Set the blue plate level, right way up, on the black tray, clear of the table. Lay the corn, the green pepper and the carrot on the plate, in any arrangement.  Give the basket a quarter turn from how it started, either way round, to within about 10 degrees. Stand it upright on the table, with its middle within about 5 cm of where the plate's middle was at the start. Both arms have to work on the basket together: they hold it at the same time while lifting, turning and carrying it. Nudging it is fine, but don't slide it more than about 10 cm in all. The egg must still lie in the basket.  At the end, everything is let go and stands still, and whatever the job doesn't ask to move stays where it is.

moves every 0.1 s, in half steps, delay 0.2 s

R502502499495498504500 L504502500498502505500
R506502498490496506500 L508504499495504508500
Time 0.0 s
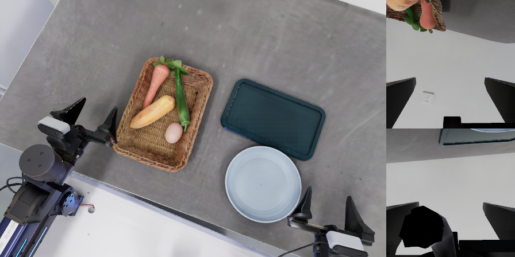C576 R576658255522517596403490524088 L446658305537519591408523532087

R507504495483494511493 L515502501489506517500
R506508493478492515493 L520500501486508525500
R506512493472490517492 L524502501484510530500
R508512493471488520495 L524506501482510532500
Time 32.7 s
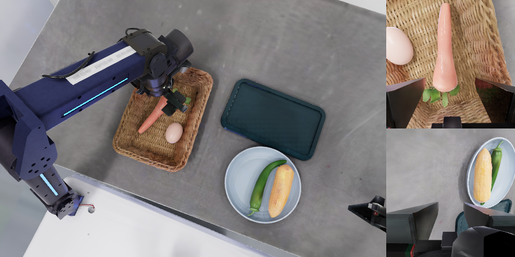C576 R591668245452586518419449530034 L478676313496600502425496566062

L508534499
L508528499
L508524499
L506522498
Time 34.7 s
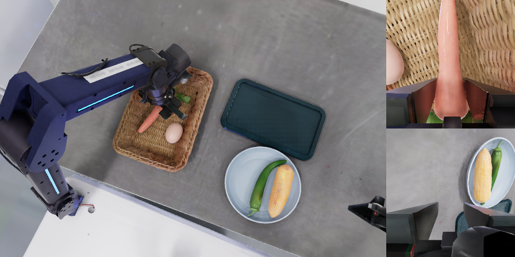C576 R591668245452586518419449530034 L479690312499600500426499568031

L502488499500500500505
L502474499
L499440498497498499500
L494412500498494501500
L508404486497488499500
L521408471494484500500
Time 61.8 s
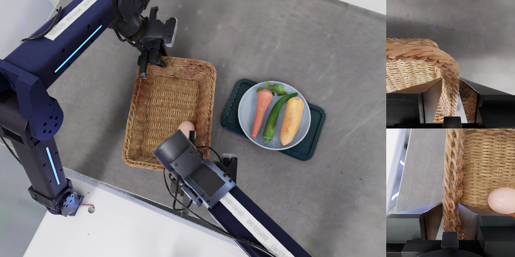C576 R496666266481597516507485599020 L483667335539592494508503600018

R571490484502474499490 L511486472506474498490
R575492482504474500490 L511486468506472498490
R569492484504476499490 L512486470506474500490
R570490486504476499490 L513486467506474500490
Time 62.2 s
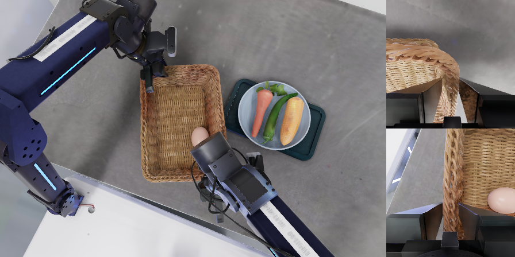C576 R509666262478597512489485598020 L484667327540592501490503599018

R574492487504472499490 L512488463506470500490
R567492489504476499490 L512486465506474498490
R567492491504474499490 L514486465508474499490
R574492491504472499490 L516488458508470499490
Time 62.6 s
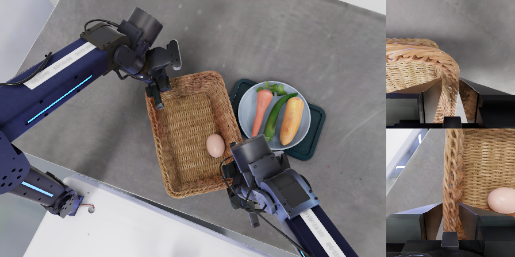C576 R522666259475597508472485595020 L486667319538592507473503596018

R563492491504476499490 L514488465506474500490
R562492493506474498490 L515488460506474500490
R573492494505470496490 L516488451506468500490
R561490496505474496490 L513488461506474500490
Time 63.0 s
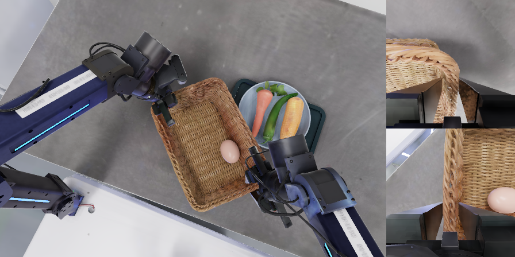C576 R534666257473596504457485589020 L488666310536592514457503590018

R559490499505474496490 L516488458506472500490
R570492497505468496490 L519490448507468502490
R555492498506474498490 L514490458506474500490
R551492500506474498490 L513492456504474500490
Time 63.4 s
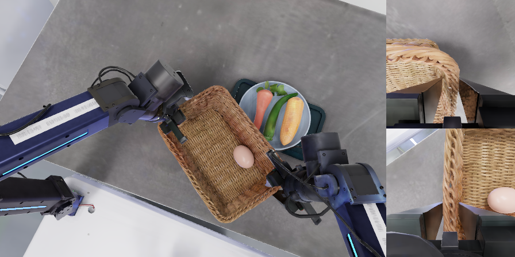C576 R546666256473596499442484580020 L492666299533592521442502581018

R560492501506470498490 L519492448505470502490
R551492500505474496490 L516492453505474502490
R548490501505474496490 L516492451505472502490
R555490503505470496490 L519492443505470502490
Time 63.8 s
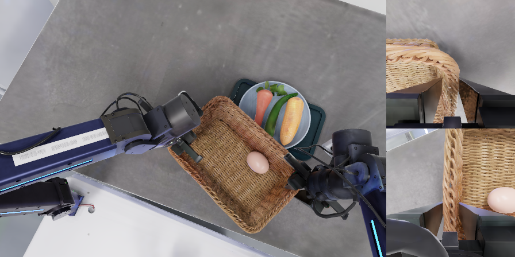C576 R557666255473596495429483569020 L496666289529592527429502570018

R548492503503474497490 L519492450504474500490
R546492502503474497490 L519494450503474501490
R548490503503472497490 L523492444503472503490
R546490502503472497490 L522494446503474501490
